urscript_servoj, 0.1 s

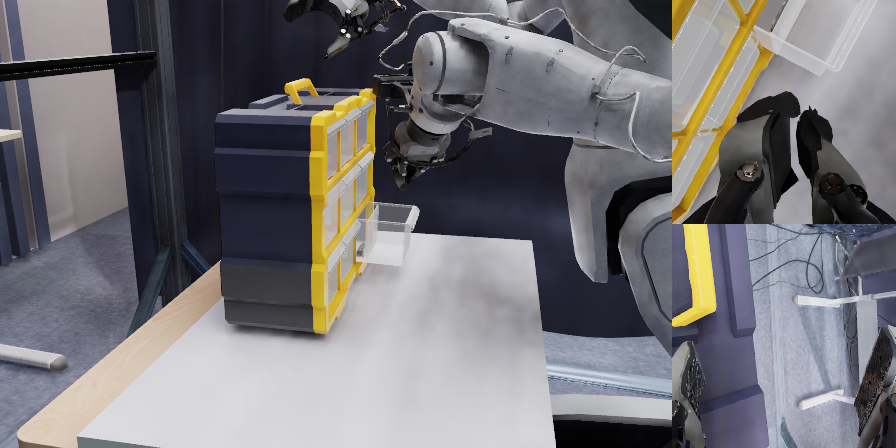R joints -44 -49 52 -118 -67 -40 46, 478 -54 407, 57 63 -53, 73 -8 68, 91. L joints 97 -79 -67 -122 78 -35 -60, 301 22 199, 35 -60 -72, -87 -49 -2, 0. Camera 162 1036 429, 23 -93 -29, -97 -24 0
servoj([-0.7741, -0.8474, 0.9110, -2.0509, -1.1688, -0.6958, 0.8109]) # right
rq_move(63) # right
servoj([1.7002, -1.3765, -1.1767, -2.1233, 1.3636, -0.6144, -1.0408]) # left
rq_move(255) # left

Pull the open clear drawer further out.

servoj([-0.7779, -0.9057, 0.8244, -2.1252, -1.2216, -0.6954, 0.8585]) # right
rq_move(64) # right
servoj([1.5694, -1.4839, -1.0246, -1.9556, 1.4378, -0.6058, -1.0433]) # left
